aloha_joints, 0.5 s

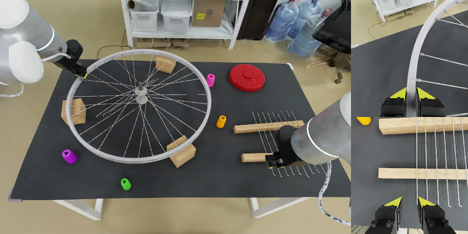R joints -65 -17 63 143 -81 30 57, 395 -347 79, 11 1 -99, 5 -100 0, 25. L joints 3 -45 15 73 31 50 22, 797 388 84, 32 -13 -94, -39 -92 0, 14. Camera 150 15 722, 56 -4 -83, -1 -100 4
[0.057, -0.779, 0.265, 1.273, 0.540, 0.865, 0.388, 0.17, -1.140, -0.292, 1.093, 2.497, -1.419, 0.531, 0.989, 0.29]

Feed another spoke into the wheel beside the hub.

[0.057, -0.779, 0.265, 1.273, 0.540, 0.865, 0.388, 0.00, -1.201, -0.251, 1.096, 2.511, -1.429, 0.577, 0.960, 0.30]
